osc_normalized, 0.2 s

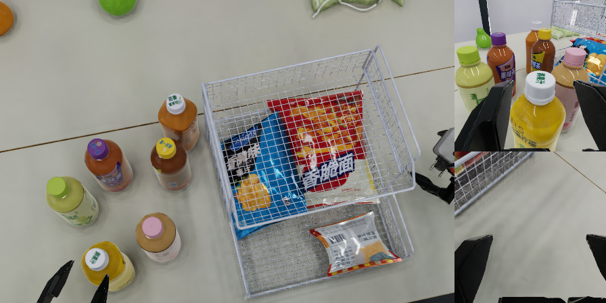R 316 -343 62, 66 34 -67, 60 -77 21, 82. L 225 228 176, 83 -55 -10, -56 -83 2, 51. Camera 90 60 942, 33 -7 -94, -22 -98 0

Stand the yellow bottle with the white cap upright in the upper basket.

[0.000, 0.000, 0.000, 0.000, 0.000, 0.000, -1.00, 0.089, -0.061, -0.059, 0.000, 0.000, 0.000, -0.19]
